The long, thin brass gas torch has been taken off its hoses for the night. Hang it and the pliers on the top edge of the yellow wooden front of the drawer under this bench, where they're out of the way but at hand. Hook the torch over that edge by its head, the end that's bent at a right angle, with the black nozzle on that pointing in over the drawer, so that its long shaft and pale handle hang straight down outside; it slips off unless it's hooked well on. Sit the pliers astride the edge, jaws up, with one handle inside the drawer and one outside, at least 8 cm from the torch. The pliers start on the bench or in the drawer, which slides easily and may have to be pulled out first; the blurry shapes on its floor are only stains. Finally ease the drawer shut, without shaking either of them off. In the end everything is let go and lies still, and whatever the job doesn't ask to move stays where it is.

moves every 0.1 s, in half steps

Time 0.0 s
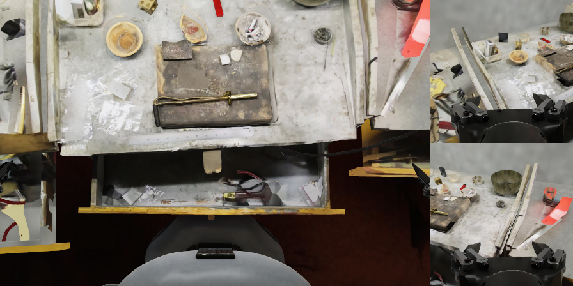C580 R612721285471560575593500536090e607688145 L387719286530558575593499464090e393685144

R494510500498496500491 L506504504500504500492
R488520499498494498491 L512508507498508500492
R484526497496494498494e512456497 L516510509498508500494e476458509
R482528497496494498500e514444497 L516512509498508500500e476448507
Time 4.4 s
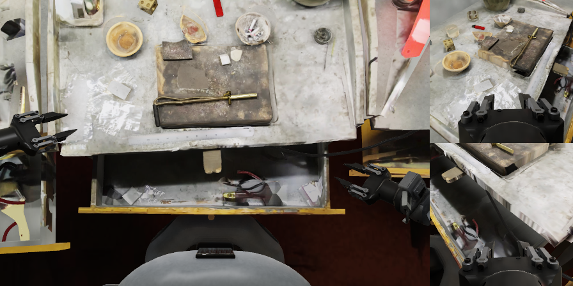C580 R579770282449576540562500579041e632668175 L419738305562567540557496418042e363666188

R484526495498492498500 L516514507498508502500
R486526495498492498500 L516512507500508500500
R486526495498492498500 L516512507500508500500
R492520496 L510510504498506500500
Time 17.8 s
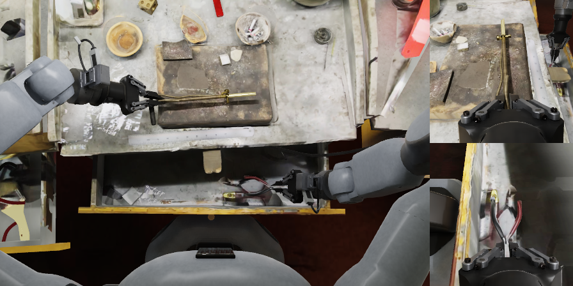C580 R543822275450587505502496600008e600669283 L469762324570572506509499400010e372663254

L504486506
L502488504
L500492502
hold
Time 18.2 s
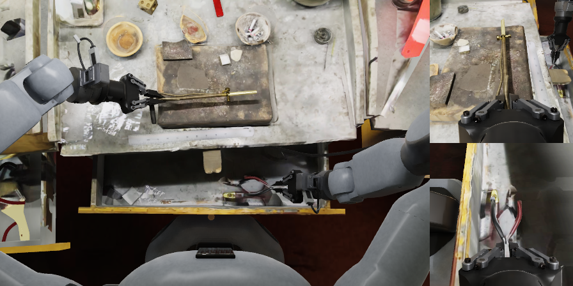C580 R543822275450587505502496600008e600669283 L470760324570571506509500400010e372662254

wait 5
R504492500 L499502488506506500492
R506484498502498502492 L499502476512512501492
R508482498502496504492 L499504472512512503492
R508482498502498504492 L501502472512514503492
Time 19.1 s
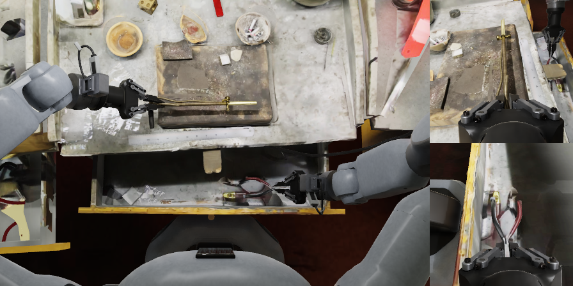C580 R544820275449586504500495600008e601667282 L469760321570571506503506400010e371662251

R508480500504498502492 L501502470512516503492
R506480498504496502492 L501504472510514502492
R506480498 L501504472512512501492
R508480498502498504492 L499506472512512503492
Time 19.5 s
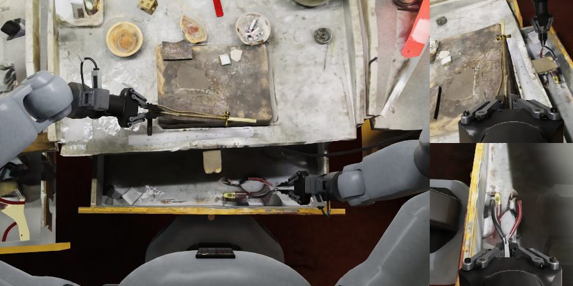C580 R545816274448585505498493600008e603663281 L469761316569572506492516402010e369662248

R506482498 L501506470510514504492
R508484498504496502492 L501506472512514503492
R506480498504492502492 L499506470512514503492
R506480498502494502492 L499506470512514503492
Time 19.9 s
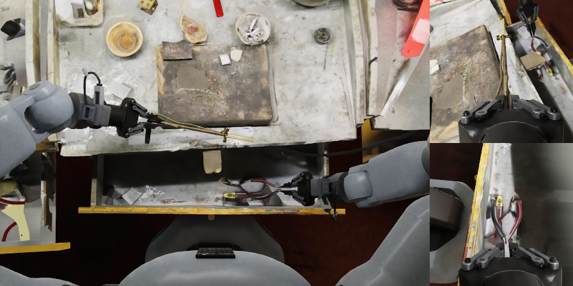C580 R547812273446584505495490599008e605660279 L469762310567574505481524405010e367662244

R506480500504492502492e513484487 L499506472512512503492
R506480496504490502492e513484487 L499506470512512503492
R506482498504490502492 L501506470510514504492
R504482498504490502492 L501506470510514504492
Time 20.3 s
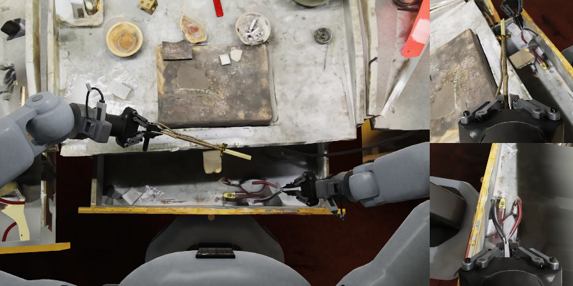C580 R548808273444583503487487598008e607656277 L468763304565575505470532410010e366662240

R504482498504490502492 L499508472512514503492
R502482496504488502492 L499508470512512501492
R502480498506488502492 L501508470512512501492
R502480498506486502492 L499510468512514501492
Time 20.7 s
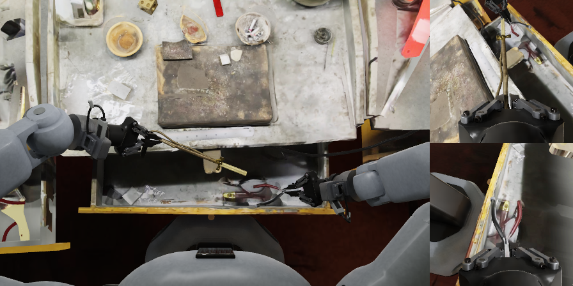C580 R548805272444582502479484597008e607653276 L467764299564576506462539416010e364663236

R502482496506486500492 L501510470510514502492
R502482496508486500492 L499510470510512502492
R500480496508484502492e508482490 L499510468512512501492
R502482496506486502492e508484490 L499512468510512502492
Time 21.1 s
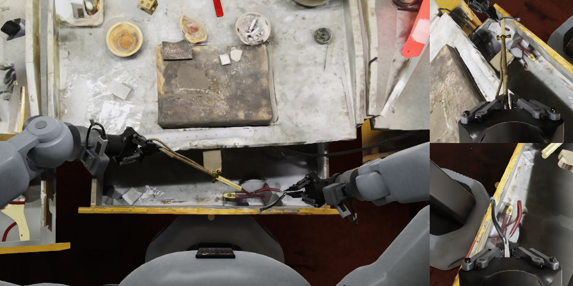C580 R549801271443582499467478592008e607649275 L466766294564577507453547425010e363663231

R500482498508486500492 L499514468512512503492
R498480496510482500492 L497514470514512503492
R498482494508484502492 L499512470510510502492
R498482496510484502492 L499514472512510503492
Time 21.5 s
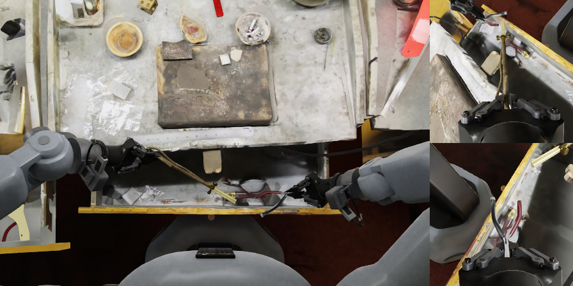C580 R549797270443582497457472586008e607646274 L465768289562578510445552435010e362664226

R496480494512480499492 L499516470514512505492
R496482496510482500492 L501514472510510504492
R496482494510482502492e506484490 L499514474512508501492
R496482494514478501492e509484486 L495516472516510503492
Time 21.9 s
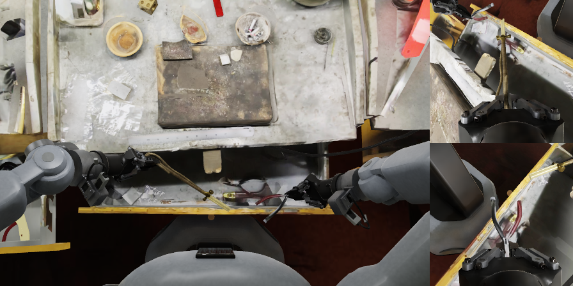C580 R548793268443582496444465576008e607642273 L464771285560578514439557446010e361665221

R494484496512482501492 L497516470512508503492
R492484496512482501492 L501514474512508503492
R494482494516478501492 L497516474514510503492
R492484494514482501492 L497516474512510501492
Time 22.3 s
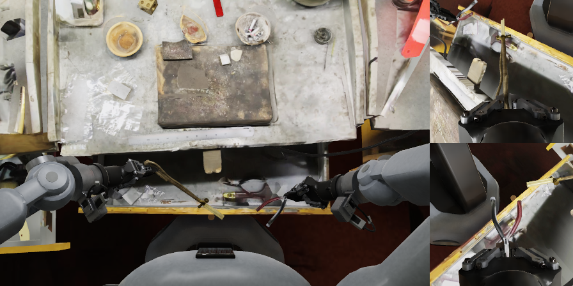C580 R547790267443582496434458562008e607639271 L463773281559578519433561457010e361666216

R492486494514482501492 L497516472512510501492
R490486494516478501492 L497518470514510503492
R492488496514482501492 L497516472510508504492
R490488496514482501492 L497514474512510501492
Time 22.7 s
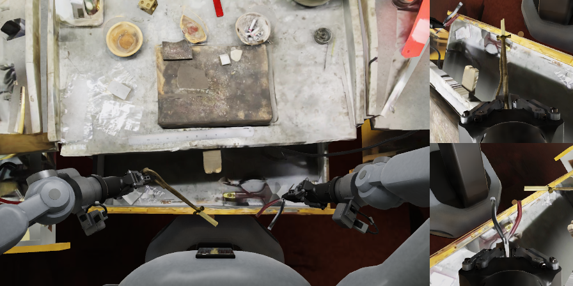C580 R545788266443582497427451547008e607637271 L462776277559578522429563468010e360666211

R490488494516478501492 L495514474516512501492
R488490495514480501492e504492494 L495516472512508501492
R490492496516482501492e506496492 L497516474512510501492
R486490499518480501492 L495516472514512501492
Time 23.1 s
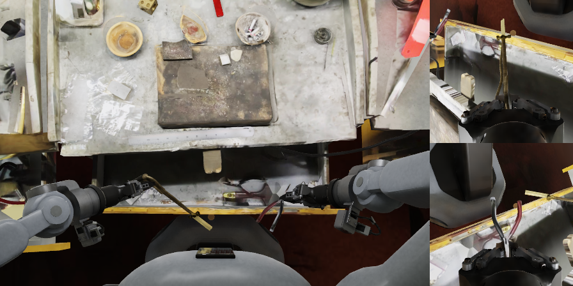C580 R543786265443582498421446529008e607636270 L461778273560576526426565482010e360666207

R486490497514482501492 L493516474512510501492
R486494497514482503492 L491518474512510501492
R486494497518480503492 L491518474514514503492
R488496495516484501492 L489518474510510504492
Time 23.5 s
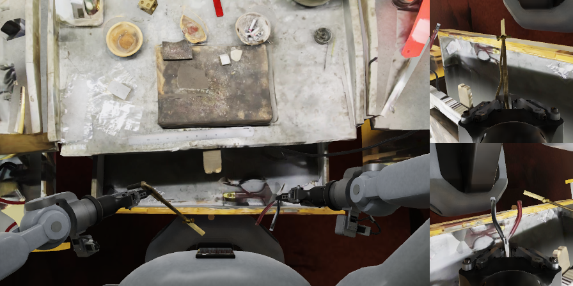C580 R540785265442581500419442513008e606635271 L459781269561574529424564495010e360665204

R486496493514484501492 L491516478512510501492e501504478
R486496495518480503492 L489518476516514501492e503504476
R488496495516482503492e502504500 L489516480512512501492
R488498493514484501492 L489516480512512503492
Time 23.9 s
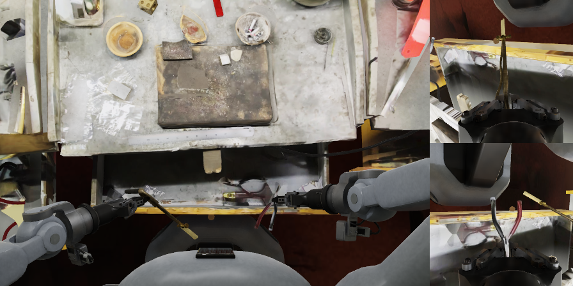C580 R537784264440580503420440493008e605636272 L457784266562572531423562510010e361666200

R484498497518482503492 L489516480516514503492
R484498497516484503492 L491516476512510501492
R486500497516484503492 L489518476512512501492
R484498497518480503492 L489518474514514503492
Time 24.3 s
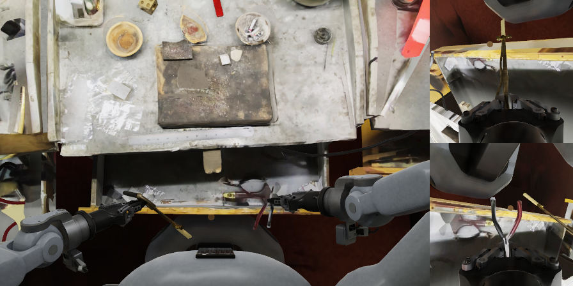C580 R535783264438578505423441477008e604637273 L455786263564570533423560523010e361665200

R488500497514484503492 L489520476512512503492e502504492
R486500497516484503492 L493518476512514503492
R484502497520480503492 L489518480514516505492
R486502495514484503492e512514495 L489514484510512506492
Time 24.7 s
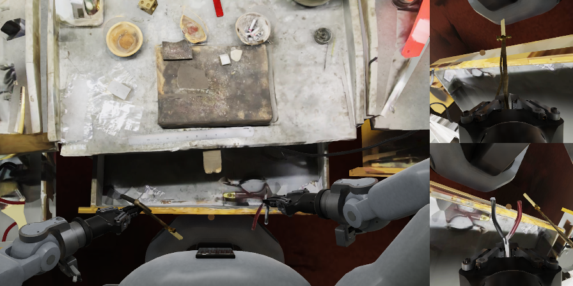C580 R531783263435576507430443457008e602640276 L452790259564569533424553538010e361666199

R488502495514484503492e524516489 L491516480510512506492
R484500501520480503492 L491520478514516505492
R486500503516484503492 L491520476510514506492
R486502501516484503492e527518483 L491520476510514506492
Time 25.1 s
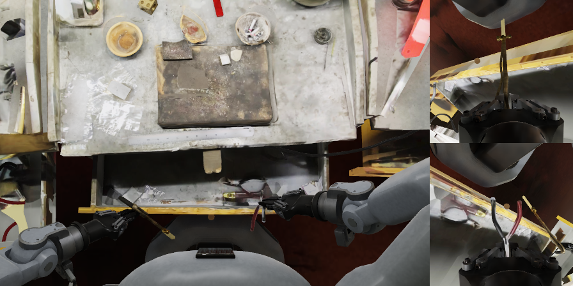C580 R528783263432573507438448441008e604643275 L450793257564569534426545549010e361666202

R486502501520480505492e541524474 L491520478514518507492
R486500503516486505492 L491520478510514506492
R488502503518486503492 L491520480508514506492
R486502499520480503492e529522481 L489524478510518510492
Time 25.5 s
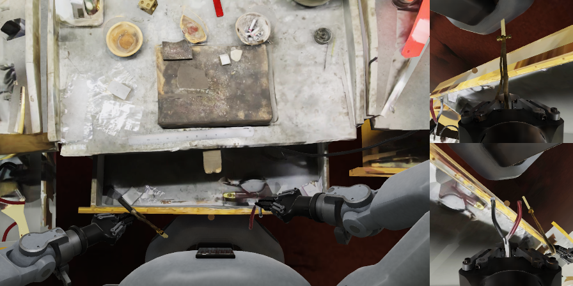C580 R526783262429570508448456427008e609647273 L448797255564569533430536561010e360666208

R488502497514484503492e542522466 L491520480510514508492
R488500507516486505492 L491520480508514506492
R486502503520480505492 L489524478510518508492
R490504500516484503492e527522477 L489522482508516508492
